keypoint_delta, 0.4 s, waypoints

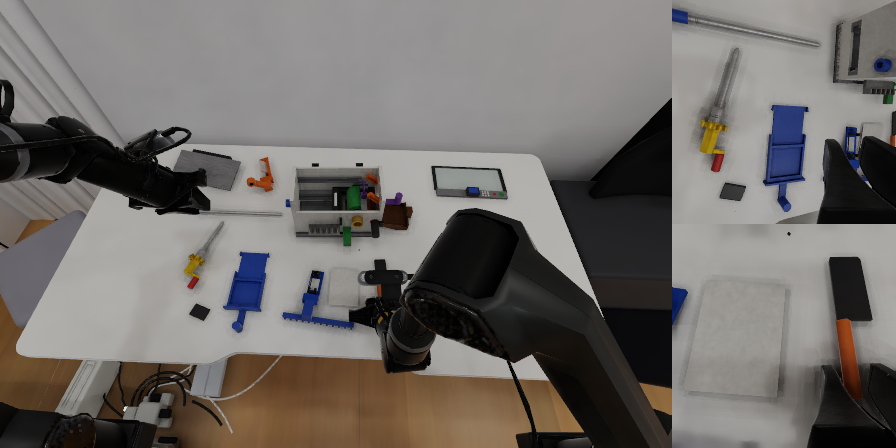R 95 672 241, -2 79 61, 100 0 3, 25. L -246 478 352, 37 89 26, 92 -39 4, 18. Camera 684, 0 84 54, 100 0 0

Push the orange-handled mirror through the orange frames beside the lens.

R499501500526502498476501496 L500500500496502500504498500
